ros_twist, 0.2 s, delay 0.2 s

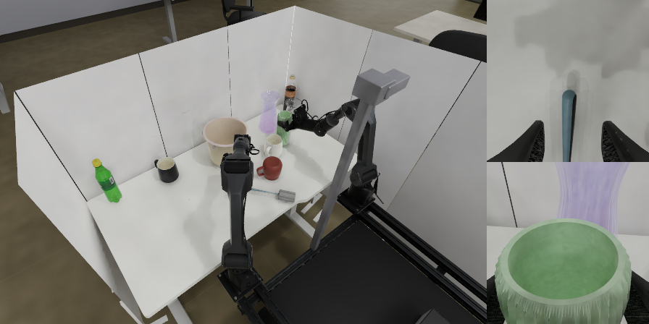R 480 -301 148, 93 18 -32, 19 -98 0, 72. L 326 63 82, -1 1 -100, 70 -71 -1, 38. Camera -351 527 1049, 57 -39 -72, -57 -82 0

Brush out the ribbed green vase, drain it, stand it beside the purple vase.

right_twist: {linear: {x: 0.000, y: 0.001, z: -0.027}, angular: {x: 0.00, y: 0.00, z: 0.00}}
right_gripper: {position: 0.032}
left_twist: {linear: {x: 0.000, y: 0.000, z: 0.000}, angular: {x: 0.00, y: 0.00, z: 0.00}}
left_gripper: {position: 0.040}
